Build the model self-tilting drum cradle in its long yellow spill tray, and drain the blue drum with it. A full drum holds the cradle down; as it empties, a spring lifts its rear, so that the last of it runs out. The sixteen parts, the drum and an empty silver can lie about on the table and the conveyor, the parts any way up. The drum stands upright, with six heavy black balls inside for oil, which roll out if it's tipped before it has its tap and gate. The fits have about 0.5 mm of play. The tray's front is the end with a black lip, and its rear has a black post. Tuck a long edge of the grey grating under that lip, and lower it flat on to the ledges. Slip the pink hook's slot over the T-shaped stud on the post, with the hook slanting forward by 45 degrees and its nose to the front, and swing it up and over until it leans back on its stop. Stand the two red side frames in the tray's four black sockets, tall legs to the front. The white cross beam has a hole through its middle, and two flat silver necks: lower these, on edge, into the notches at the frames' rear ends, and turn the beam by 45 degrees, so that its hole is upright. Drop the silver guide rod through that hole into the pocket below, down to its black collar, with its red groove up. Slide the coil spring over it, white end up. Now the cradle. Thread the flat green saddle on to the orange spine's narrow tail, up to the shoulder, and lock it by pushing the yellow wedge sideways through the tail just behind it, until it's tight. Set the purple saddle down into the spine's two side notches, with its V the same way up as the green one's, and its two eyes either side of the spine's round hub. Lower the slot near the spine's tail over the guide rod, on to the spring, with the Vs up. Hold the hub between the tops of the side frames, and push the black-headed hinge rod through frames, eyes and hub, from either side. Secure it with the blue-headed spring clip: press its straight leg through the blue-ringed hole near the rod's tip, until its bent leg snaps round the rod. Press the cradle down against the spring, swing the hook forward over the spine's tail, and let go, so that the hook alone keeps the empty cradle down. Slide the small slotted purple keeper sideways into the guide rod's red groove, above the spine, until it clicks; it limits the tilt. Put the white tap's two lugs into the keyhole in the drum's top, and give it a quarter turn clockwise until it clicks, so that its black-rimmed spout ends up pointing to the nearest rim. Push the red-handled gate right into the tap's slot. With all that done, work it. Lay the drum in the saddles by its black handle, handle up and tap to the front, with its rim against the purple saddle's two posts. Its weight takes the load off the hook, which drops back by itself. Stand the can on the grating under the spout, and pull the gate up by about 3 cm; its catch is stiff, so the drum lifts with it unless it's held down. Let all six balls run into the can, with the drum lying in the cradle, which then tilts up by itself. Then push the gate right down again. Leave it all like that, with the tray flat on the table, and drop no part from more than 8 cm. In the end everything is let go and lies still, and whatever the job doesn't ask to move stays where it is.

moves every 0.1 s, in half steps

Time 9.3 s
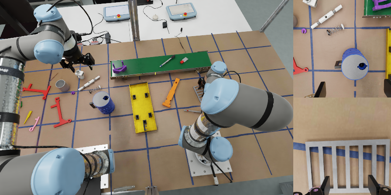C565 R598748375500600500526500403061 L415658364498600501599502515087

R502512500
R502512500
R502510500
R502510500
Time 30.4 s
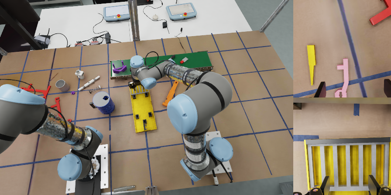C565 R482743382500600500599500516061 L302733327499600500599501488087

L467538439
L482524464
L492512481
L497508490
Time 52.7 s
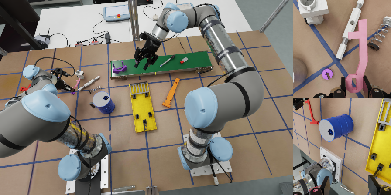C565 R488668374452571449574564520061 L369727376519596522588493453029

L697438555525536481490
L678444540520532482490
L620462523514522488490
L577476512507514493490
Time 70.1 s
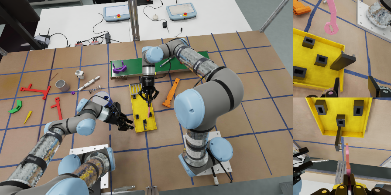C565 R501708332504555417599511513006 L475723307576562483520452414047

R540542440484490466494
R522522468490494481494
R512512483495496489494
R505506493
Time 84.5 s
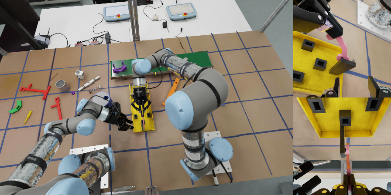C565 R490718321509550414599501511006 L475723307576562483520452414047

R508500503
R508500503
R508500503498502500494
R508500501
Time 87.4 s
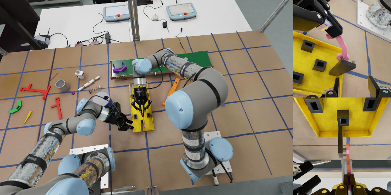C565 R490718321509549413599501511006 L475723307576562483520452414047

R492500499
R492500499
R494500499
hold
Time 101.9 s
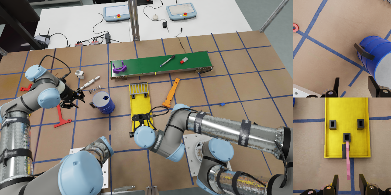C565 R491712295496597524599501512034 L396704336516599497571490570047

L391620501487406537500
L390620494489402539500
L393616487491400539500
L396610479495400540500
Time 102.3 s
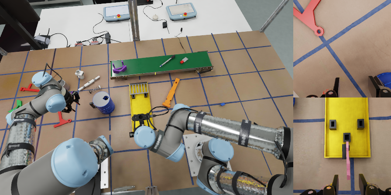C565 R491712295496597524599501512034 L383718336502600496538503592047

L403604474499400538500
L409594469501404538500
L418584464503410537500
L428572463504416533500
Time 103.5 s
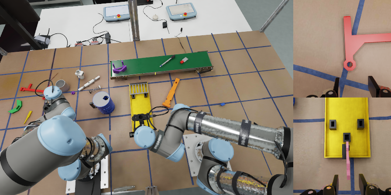C565 R491712295496597524599501512034 L363737327476597491462500593047

L500504498
L502504498
hold
hold
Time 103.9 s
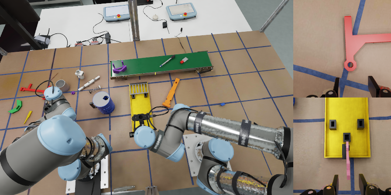C565 R491712295496597524599501512034 L363738327476597491462499593047

hold
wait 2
L494508499498500500507
L490518497498500500507
L487524494500500500507
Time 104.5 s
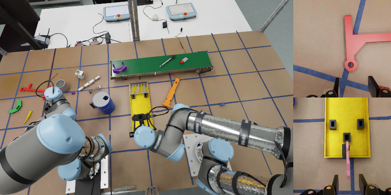C565 R491712295496597524599501512034 L363739327476597491463500593049

L483528494500500500507
L483530492
L483528492
L485526492
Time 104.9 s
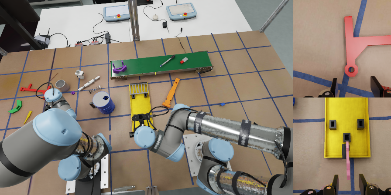C565 R491712295496597524599501512034 L361742326476597491463500593054

L487524492
L487522494
L489520495
L490516497
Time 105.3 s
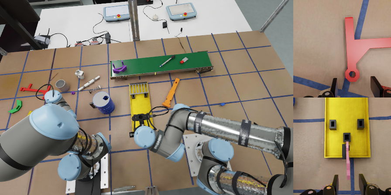C565 R491712295496597524599501512034 L360745325476597491463500593054

L492514497
L492514497
L494512497
L494512497
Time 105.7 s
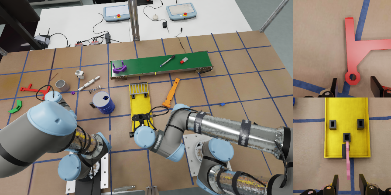C565 R491712295496597524599501512034 L359746325476597491463500593054

L496512498
L496510498
L496510498
L496508500
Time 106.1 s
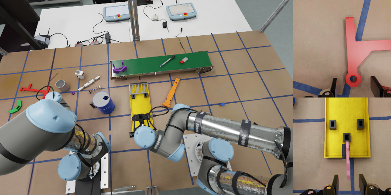C565 R491712295496597524599501512034 L358748325476597491463500593054

L496508500
L496506500
L496506500
L496508500
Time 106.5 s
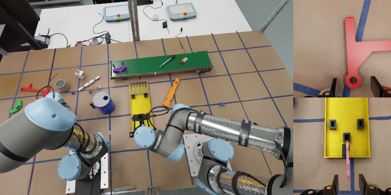C565 R491712295496597524599501512034 L358749325476597491463500593054

L496508498
L498508498
L498508498
L498508500
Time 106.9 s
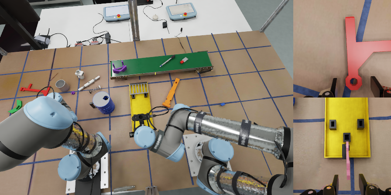C565 R491712295496597524599501512034 L358750324476597491463500593054

L496508500
L498506500
L498504500
hold
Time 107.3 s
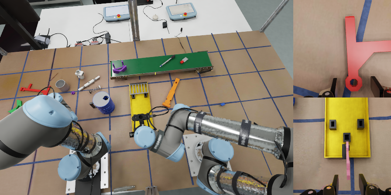C565 R491712295496597524599501512034 L358750324476597491463500593054

hold
hold
hold
L498500500500498500460
L498500500500498500460
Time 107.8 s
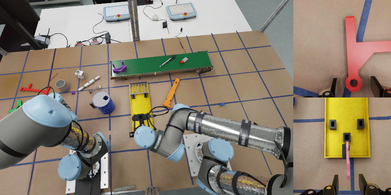C565 R491712295496597524599501512034 L358751324476597491462500593054

L500498500500500500460
hold
L500498500500500500460
L500498500500500500474
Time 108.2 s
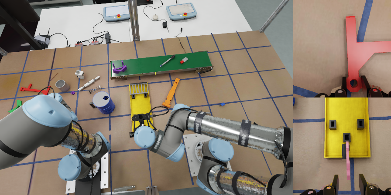C565 R491712295496597524599501512034 L358751324476597490462500593026

L500498500500500502474
L498500502500500502474
L498500502
hold
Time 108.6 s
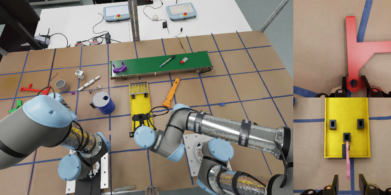C565 R491712295496597524599501512034 L357750324476597490462500593026

hold
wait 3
L502488498
L502476500
L502464500
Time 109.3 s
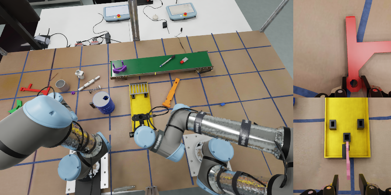C565 R491712295496597524599501512034 L357749324476596490462500593026

L502456500
L502452500500502498490
L502458500
L502470500
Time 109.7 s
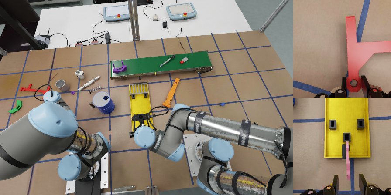C565 R491712295496597524599501512034 L358744324476597490463500593026

L500482500
L500490500
L500494500
hold
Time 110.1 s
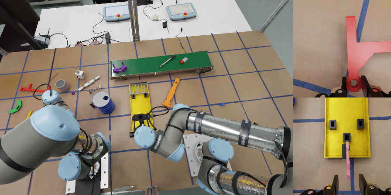C565 R491712295496597524599501512034 L358743324476597490463500593026

hold
hold
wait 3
R501498508500502500500
R507494527500508500500
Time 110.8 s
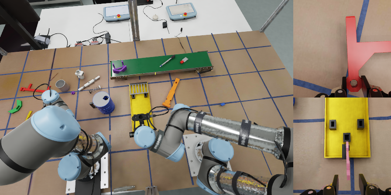C565 R491712295496597524599501511034 L358742324476597490463500593026

R515486558500516500500
R526478596500528500500
R544468634500540500500
R566458669500550500500
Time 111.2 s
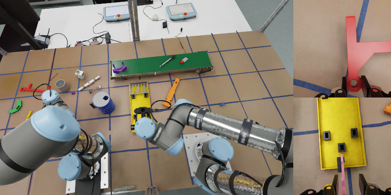C565 R493709306499597524600501501034 L358742325476597491463500593026

R590450697500560500500
R620442717500568500500
R602452670500554500500
R625448675500560500500
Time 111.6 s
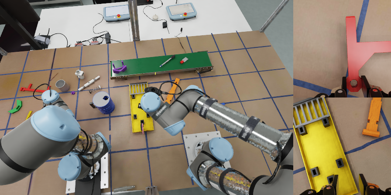C565 R505703329505597524597501476034 L358742325476597491463500593026

R651444676500564500500
R688436687500574500500
R657448647500560500500
R682444642500564500500
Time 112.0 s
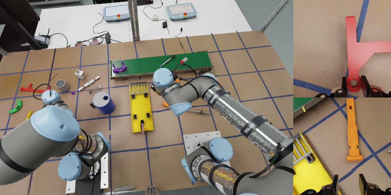C565 R524697350511597522587501451034 L358742325476597490463500593026

R702440628500566500500
R730434623502574500500
R686448592500558500500
R698446577500560500500
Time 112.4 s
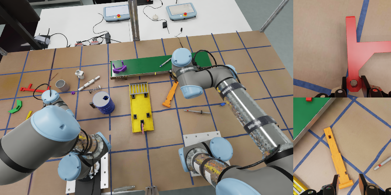C565 R548690365517597518570501429034 L358742324476597490463500593026

R700446559500558500500
R710444548500560500500
R707446536500558500500
R687450521500554500500
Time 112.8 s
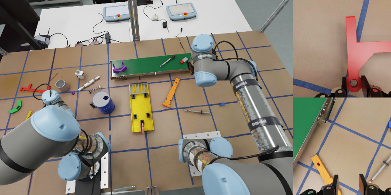C565 R572684372521597513551501414034 L358742324476597490463500593026

R656460509500544500500
R615470502500532500500
R575480499500522500500
R542488499500512500500
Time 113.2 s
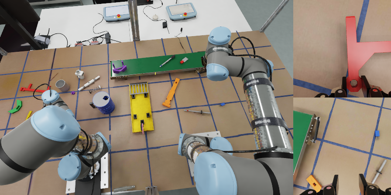C565 R587680372523597510538501407034 L358742324476597490463500593026

R520492499500506500500
R510496499
R504496499
hold
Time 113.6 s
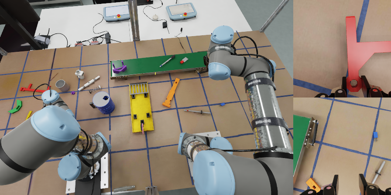C565 R589679372523597510536501407034 L358742324476597490463500593026

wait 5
L496498503
L486488514
L470470531502504502490
L449448552502506502490
L431424572502510502490
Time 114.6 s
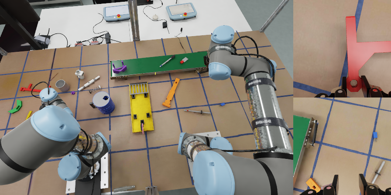C565 R589679372523597510536501407034 L355739328476597491464500593026

L412398590501512504490
L396370606501514504490
L387340617503516504490
L380312622503520506490
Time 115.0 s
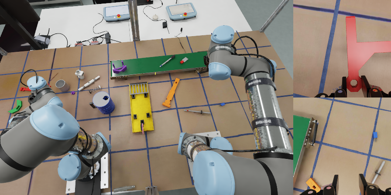C565 R589679372523597510536501407034 L345728338474596493469498595026

L406346593503516504490
L406326593503516506490
L408302591503518506490
L404264595503520508490
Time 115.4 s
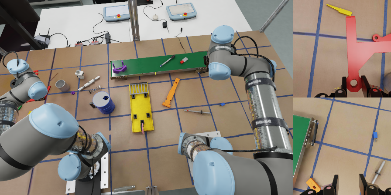C565 R589679372523597510536501407034 L333707350471596496476496597026

L426306573501516506490
L431282568501518506490
L438262557501520506490
L454306543501516506490
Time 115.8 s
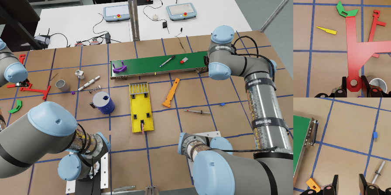C565 R589679372523597510536501407034 L322677361468595500485495599026

L459278535501518506490
L469258524501520508490
L478230515501522508490
L487282506501518508490
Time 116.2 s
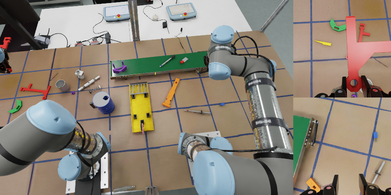C565 R589679372523597510536501407034 L318649365465594503493494600026

L499274496501518508490
L510272481501518508490
L522260468501520510490
L536256456501520510490
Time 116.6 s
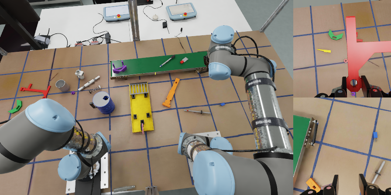C565 R589679372523597510536501407034 L319621363462592506501493600026

L545268445501520510490
L552286438501520510490
L556312436499518508490
L554340436499516508490
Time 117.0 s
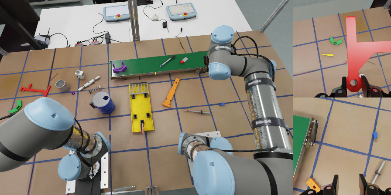C565 R589679372523597510536501407034 L325594357459591510510493599026

L552370442499512506490
L542400451499510506490
L531430464500508504490
L519456476
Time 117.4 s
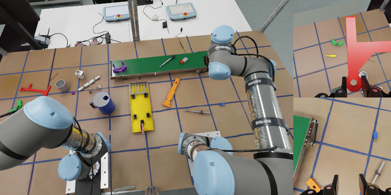C565 R589679372523597510536501407034 L330581350457590512514494599026

L510476487
L505488493
L502494496
hold
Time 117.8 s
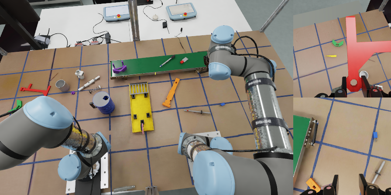C565 R589679372523597510536501407034 L331579349457589512516494599026

hold
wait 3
L501508508498502498490
L509530525490510497490
L524564553479522493490
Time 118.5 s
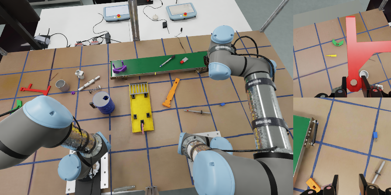C565 R589679372523597510536501407034 L331580350458590512517495598026

L545608588463538489490
L574654620447556485490
L609696647432572481490
L596662619441562485490
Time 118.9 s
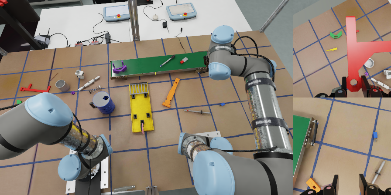C565 R589679372523597510536501407034 L339596363464593502536512592026

L629688629431574485490
L667712632421586486490
L642674604435572490490
L686704608423588490490
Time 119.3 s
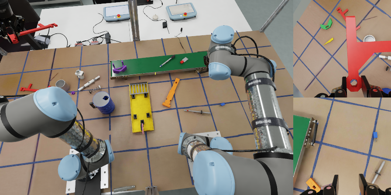C565 R589679372523597510536501407034 L355619378468594485564533569026

L644652574442566495490
L692684576426584495490
L649640553444564497490
L701678551426584499490
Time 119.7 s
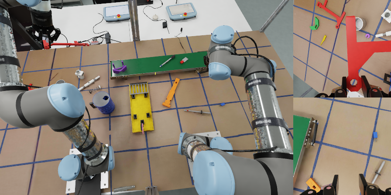C565 R589679372523597510536501407034 L373637387464589472580545540026

L657636536441566501490
L710672528425586503490
L663632516441568503490
L713666504425586507490
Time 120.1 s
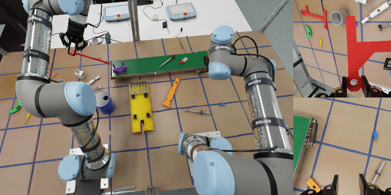C565 R589679372523597510536501407034 L394655392453580462586550500026

L663628498443566507490
L708658482426584511490
L660620482442564509490
L698646462428582513490
